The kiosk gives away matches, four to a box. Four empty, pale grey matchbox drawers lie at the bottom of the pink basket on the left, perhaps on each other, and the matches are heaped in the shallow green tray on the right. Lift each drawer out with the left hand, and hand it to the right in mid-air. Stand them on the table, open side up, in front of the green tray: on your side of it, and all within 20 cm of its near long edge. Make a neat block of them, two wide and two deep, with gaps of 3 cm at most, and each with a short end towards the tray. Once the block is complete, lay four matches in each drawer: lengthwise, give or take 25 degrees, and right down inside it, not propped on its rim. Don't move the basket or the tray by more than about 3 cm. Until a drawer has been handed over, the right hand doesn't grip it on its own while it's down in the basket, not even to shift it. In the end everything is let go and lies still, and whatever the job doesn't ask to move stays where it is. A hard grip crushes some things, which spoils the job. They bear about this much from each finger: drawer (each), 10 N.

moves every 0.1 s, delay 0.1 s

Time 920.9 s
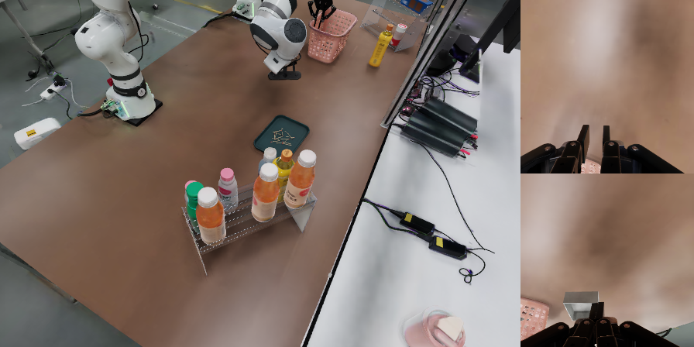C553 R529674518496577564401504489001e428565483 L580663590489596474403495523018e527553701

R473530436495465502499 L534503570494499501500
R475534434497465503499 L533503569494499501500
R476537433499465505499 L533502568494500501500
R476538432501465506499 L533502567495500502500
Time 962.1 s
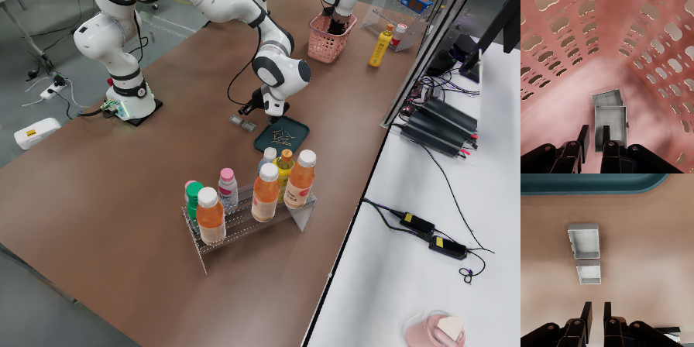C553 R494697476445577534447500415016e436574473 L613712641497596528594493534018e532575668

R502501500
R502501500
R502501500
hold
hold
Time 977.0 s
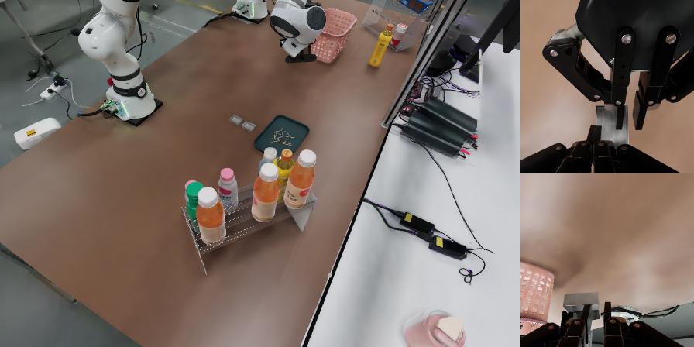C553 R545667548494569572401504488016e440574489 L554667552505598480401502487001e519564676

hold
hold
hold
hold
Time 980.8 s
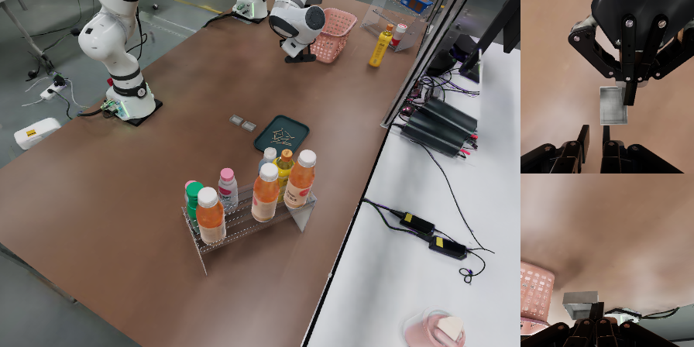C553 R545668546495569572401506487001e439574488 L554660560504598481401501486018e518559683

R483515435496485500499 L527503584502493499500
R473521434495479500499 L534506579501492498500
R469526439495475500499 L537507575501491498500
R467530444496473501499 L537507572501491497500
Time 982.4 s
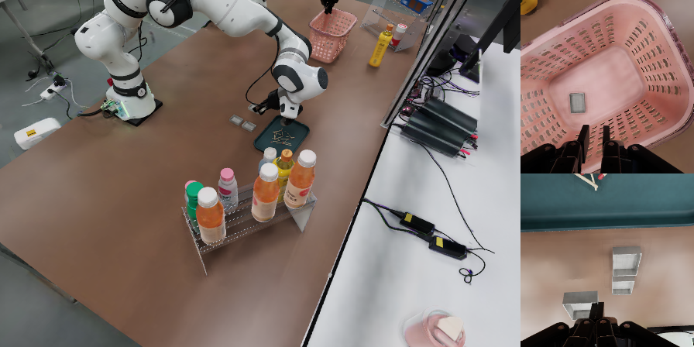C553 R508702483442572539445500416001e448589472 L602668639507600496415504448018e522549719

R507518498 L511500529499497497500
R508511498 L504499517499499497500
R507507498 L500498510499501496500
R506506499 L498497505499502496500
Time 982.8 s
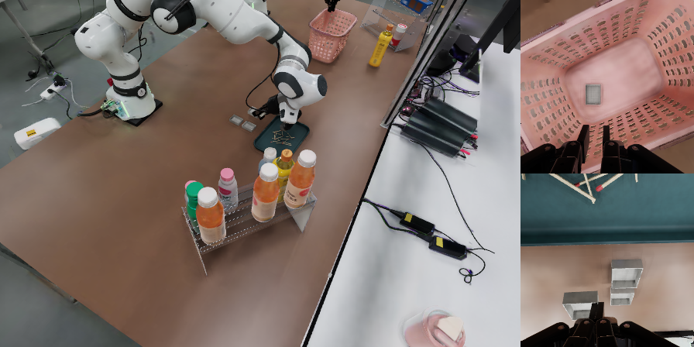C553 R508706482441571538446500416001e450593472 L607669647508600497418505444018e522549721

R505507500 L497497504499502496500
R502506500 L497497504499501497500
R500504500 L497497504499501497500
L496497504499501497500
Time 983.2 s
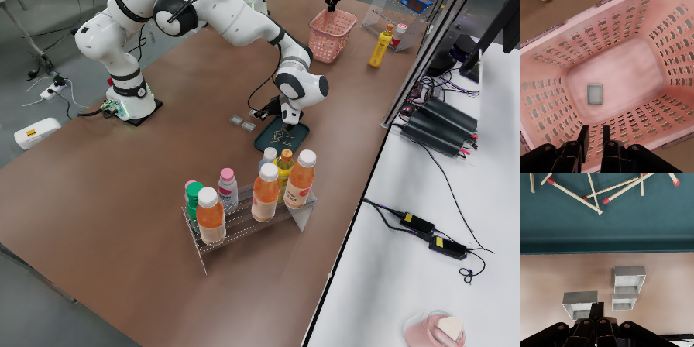C553 R509708482441571538447500415001e451594472 L607669647509600497417506444018e522549722

R499498499 L497497503
R499497499 L498498502
R499497499
R499498500
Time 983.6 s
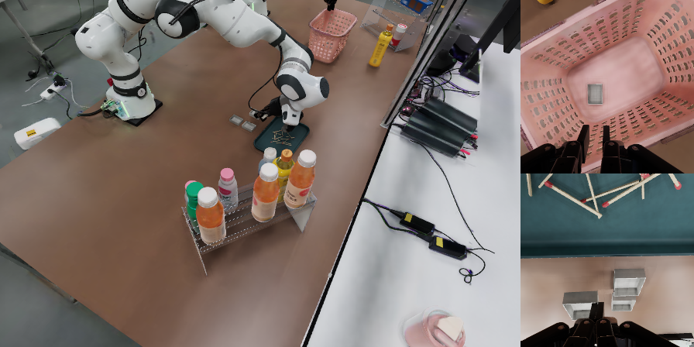C553 R509708482440571538447500415001e451596472 L606668648511599496416507446018e520548725

R498498500 L501501499
R498498500 L501502499
R498498500 L502502499
R498498500 L502502500
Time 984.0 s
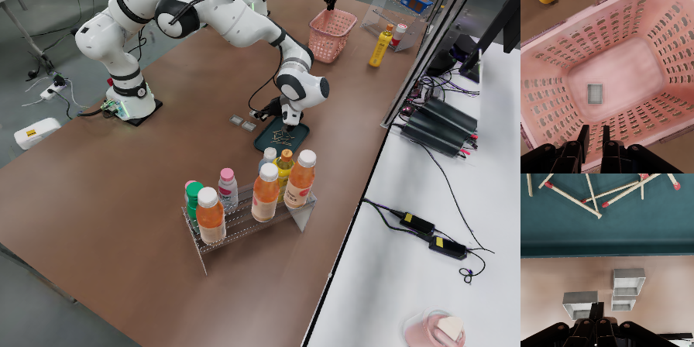C553 R509708482440571538447500415001e451596472 L606668648511599496417507445018e520548725

R498498500 L502502500
R498498500 L502502500
R498498500 L502502500
R498498500 L502502500
R498499500 L502502500
R498499500 L502502500
R498499500 L502501499
R498499500 L502500499
L502499499
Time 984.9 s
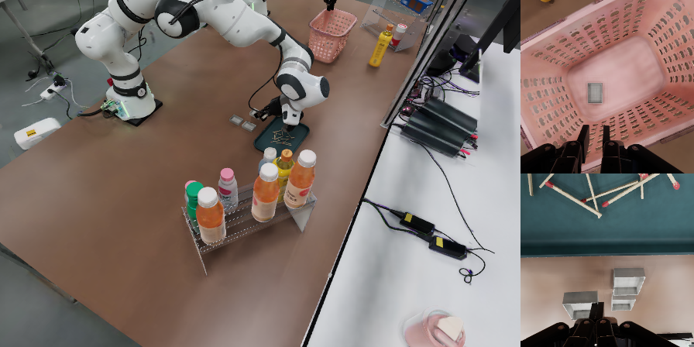C553 R509708482440571538447500415001e451595472 L605668648511599496417507445018e520548725

L502499499
L502499499
L502499499
L502499499
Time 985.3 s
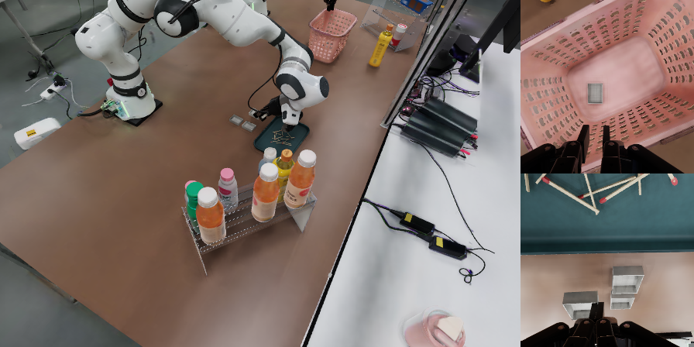C553 R509708482440570538447500415001e451595472 L606668648511599496417507445018e520548725

hold
hold
hold
hold
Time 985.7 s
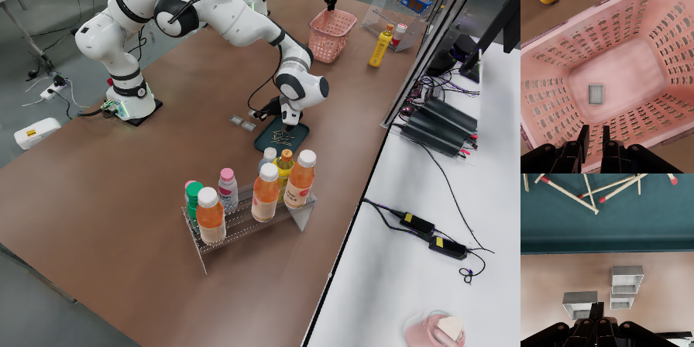C553 R509708482440570538447500415001e451595472 L606668648511599496417507445018e521548724

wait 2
R502506501500501499499 L501514499
R502511500499501498499 L502529499
R502514500 L504542497
R501515500499500498499 L503552496
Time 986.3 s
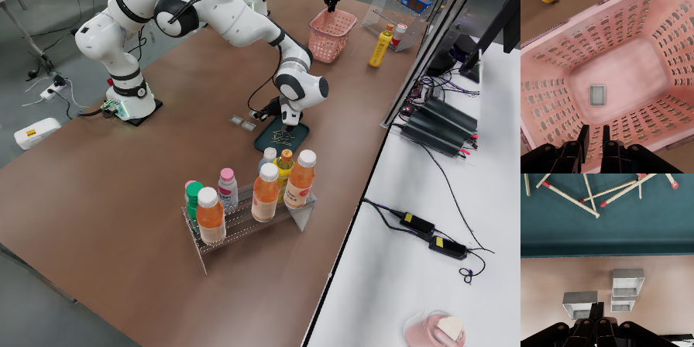C553 R509709482441571537447500415001e451595472 L608671648512599497417508445018e522549721

R501514500 L500553495
R501514499498500499499 L499553495
R502514499 L499550495498502502500
R502515499498500499499 L499545496498502502500
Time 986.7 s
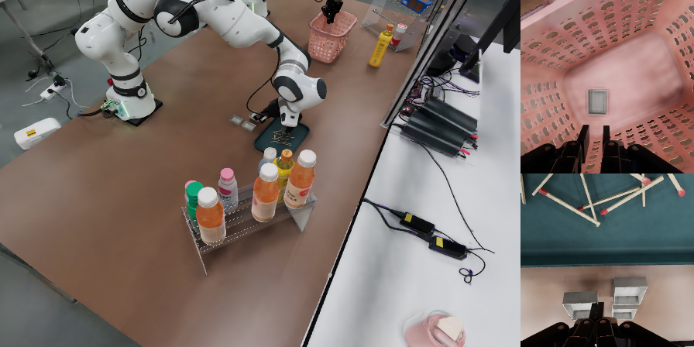C553 R509712482442572537446500416001e451595472 L610686647512599498418509444018e527551710

R502513499 L498533497
R502511499 L498527497
R502509499 L498522495
R503507499 L499519494498502501500
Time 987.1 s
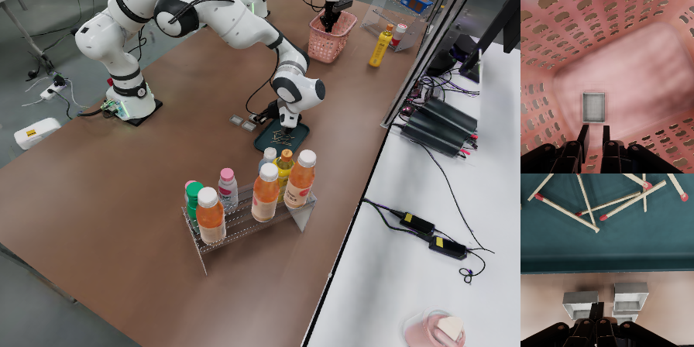C553 R509713482443573537446500416001e451595472 L610698647511599498418508444018e531554700

R503507499 L500517495
R503507499 L501515496
R502507499 L501513497
R502506499 L501511497
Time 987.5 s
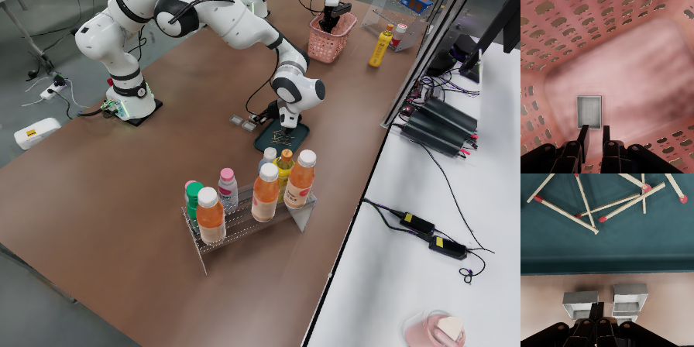C553 R509714482443573537446500416001e451595472 L610703647511599498417508444018e533556696

R502505500 L501510497
R503503500 L501510497
R504501500 L501509497
R504499500 L500506498
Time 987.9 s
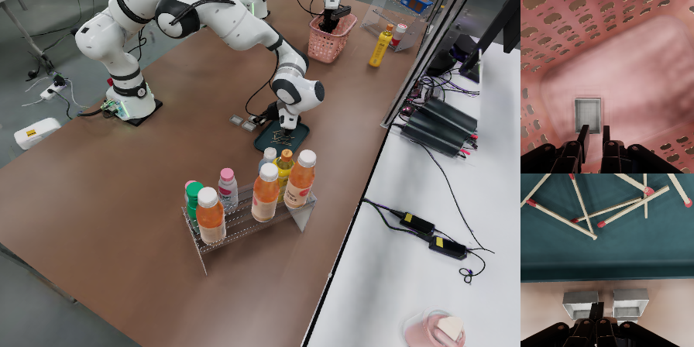C553 R509716482442573536447500415001e452596472 L611706646511599498417508444018e534558694

R503498499 L500503498
R501498499 L500501498
L499500498497501500500
L499500498497501500500
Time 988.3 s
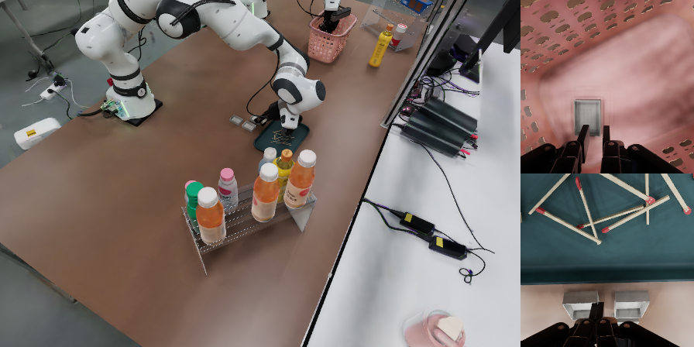C553 R510715482443574536447500415001e452596473 L611707646511599498417508444018e535558692

R498499501
R498499501 L498501501
L497501502
L497501502
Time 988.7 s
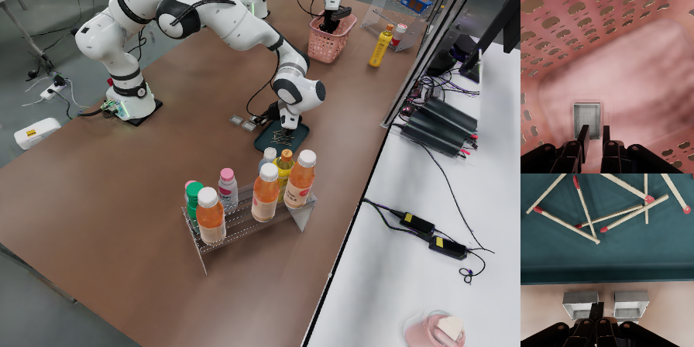C553 R510715482443574536447500415001e452596473 L611707645511599496417507445018e535559693

L497501502
L497500502
L498500501
hold
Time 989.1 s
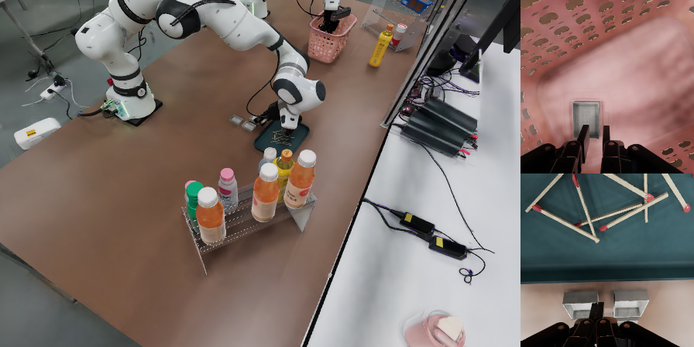C553 R510715482442573536447499415001e452596473 L611707646511599496417507445018e535559693

hold
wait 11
R500500500500500500514 L500506499
R500500500500500500510 L501515499
R505493497500500500509 L502520500
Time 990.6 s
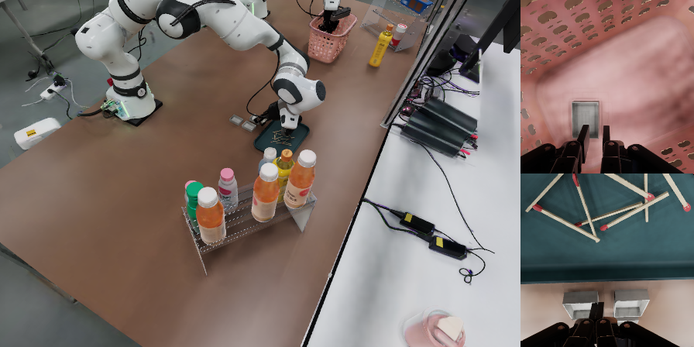C553 R510715482442573536446499416007e452596473 L610707645511599496417507445018e535559692

R511487494 L504525502
R515477491 L506527503
R516474490 L507526502
R513479491 L507521501
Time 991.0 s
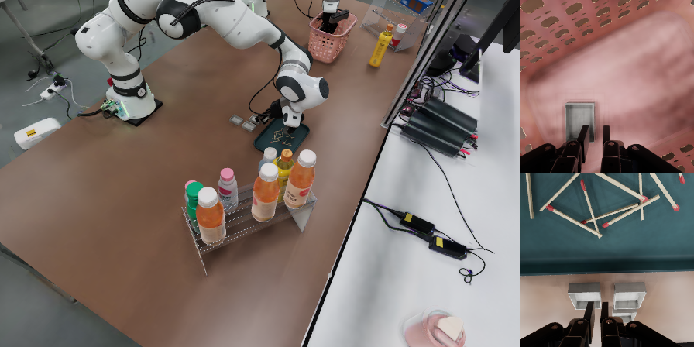C553 R512711481442573536447499416010e452597473 L610712646511599495417506445018e537560691

R509482492 L507515499
R506484494 L508511498
R504486495 L508508497
R503487495 L508508497
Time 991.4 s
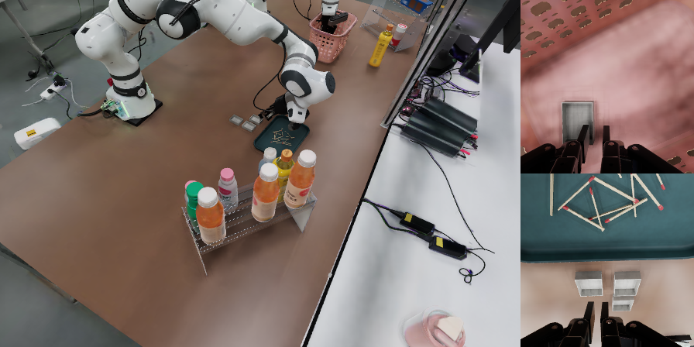C553 R515705479442573536447499416010e452597473 L609714646511599495417506445018e538562689

R502488495 L508508497
R501488496 L508508498
R501488496 L506507499
R501487496 L503505499
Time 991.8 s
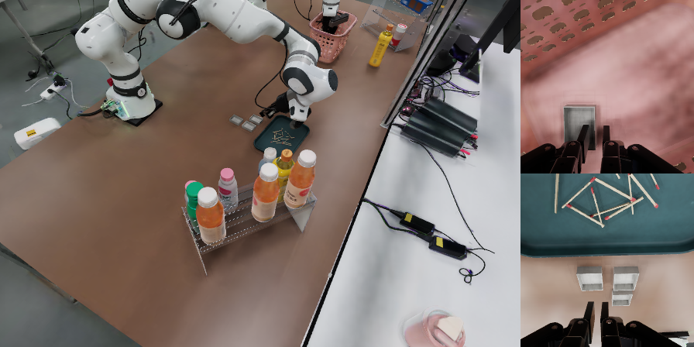C553 R516702479442573536447499416010e452597473 L611715646511599496417507445018e539563688

R500487496
R500490497
R499492497 L499497500
R498494497 L499497501
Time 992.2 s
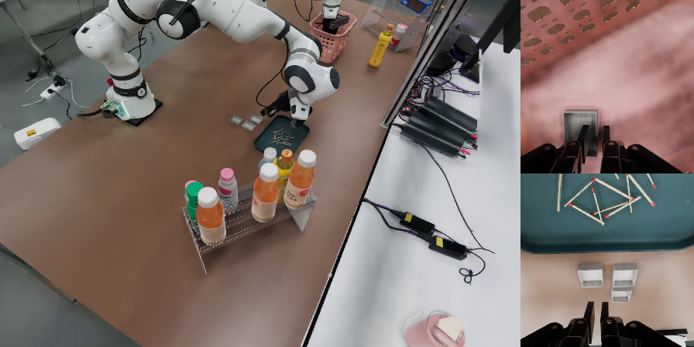C553 R517700478442573536447499416010e452597473 L612717645511599496417507445018e540564686

R498495498 L498497501
R498495498 L498497501
R498495498 L498497501
R498495498 L498497501
R498496499 L498497501
R497498500 L498497501
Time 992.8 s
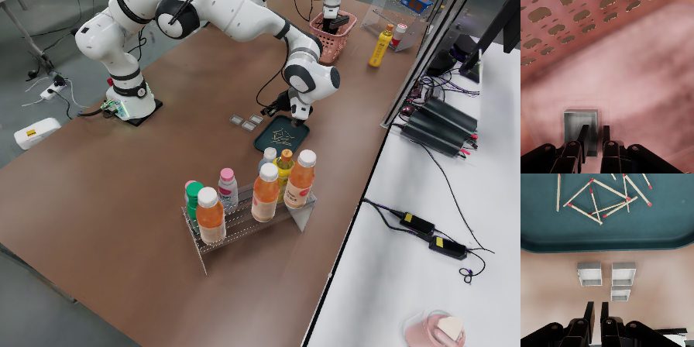C553 R517699478442573536446499416010e452596472 L612717645511599496417507445018e540564686

R497500501 L498497501
R497501501 L498497501
R497501501 L498498501
R498501501 L498499502
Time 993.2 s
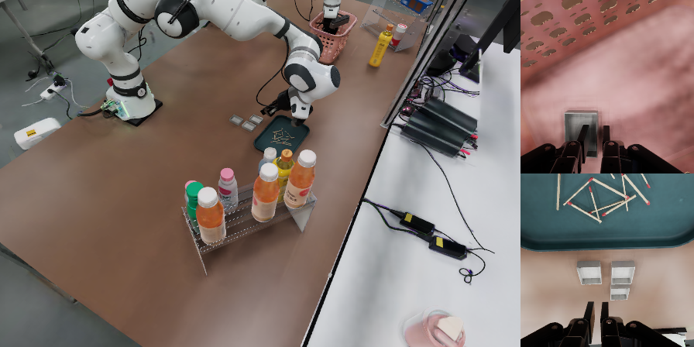C553 R517698478442573536446499416010e451596472 L612716645511599496417507445018e540564686

L497500503
L497500503
L498500502
hold
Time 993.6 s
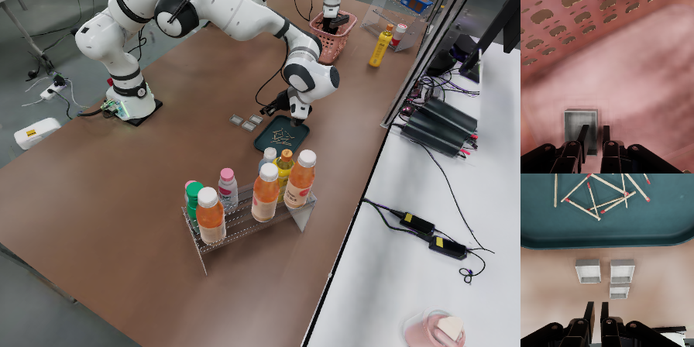C553 R516698478442573536446499416010e451595472 L612716645511599496417507445018e540563687

hold
hold
R501502500
hold
hold
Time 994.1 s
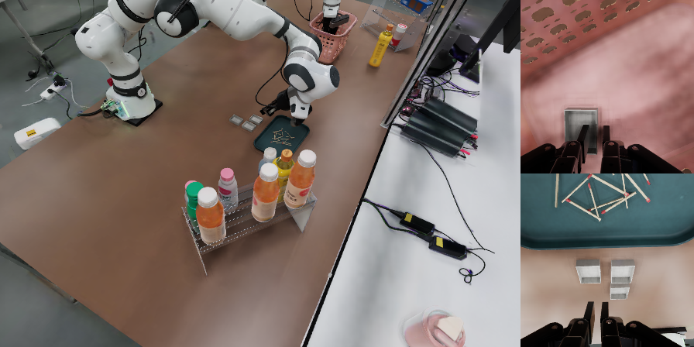C553 R516698478442573536446499416010e451595472 L612716645511599496417507445018e540563687

hold
hold
hold
R506492512499505498506 L500500500500500500483
R512484525499510497506 L500500500500500500483
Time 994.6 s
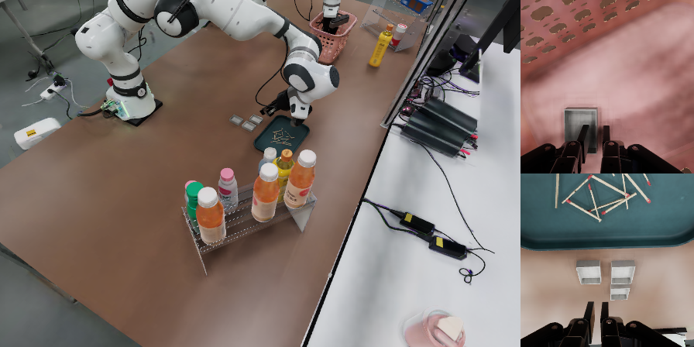C553 R516698478443574536446499416010e451595473 L611716646511599496417507445018e540563687

R519472543498517497506 L500500500500500500483
R523462556498523497500
R525457563499526498500 L500495500
R525457565499527499500 L499490500
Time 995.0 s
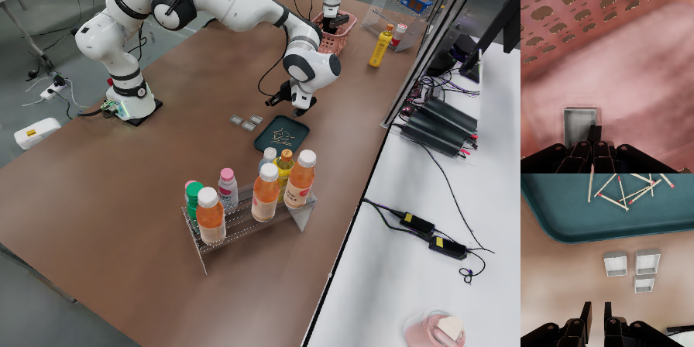C553 R523692489452577542435500424016e449590475 L611716646511599496417507445001e540563687

R525458565500528500500 L497476500
R526460564502528500500 L495464501
R526461563503529501500 L493450502
R526461562504529502500 L491441503
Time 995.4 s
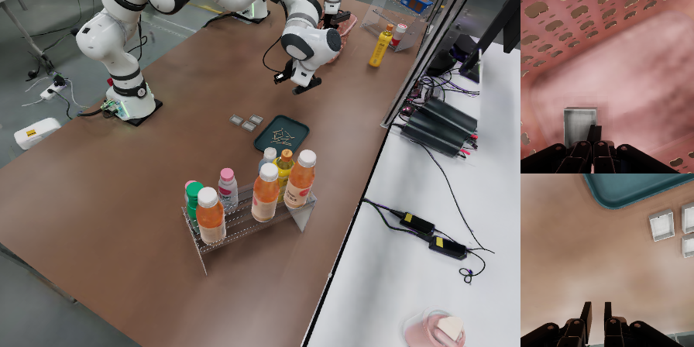C553 R532679508466578552417502444016e444581480 L612710645511599496416507446001e537560691

R526460561505528503500 L489436503
R527459561506527504500 L489435503
R525463556507525504500 L489436503
R523466550507523504500 L490436503
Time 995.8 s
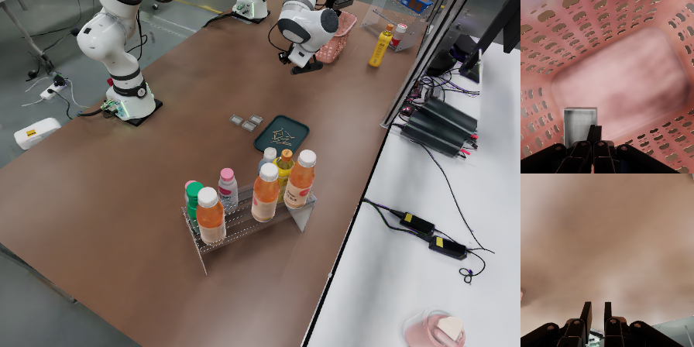C553 R540667526480576562406502467016e441576484 L609692646510599496416506446001e529553704

R518474538506518504500 L492440503
R515479529506514504500 L494444502
R510486518505510503500 L497454502
R508491511504507502500 L500463500501498498499
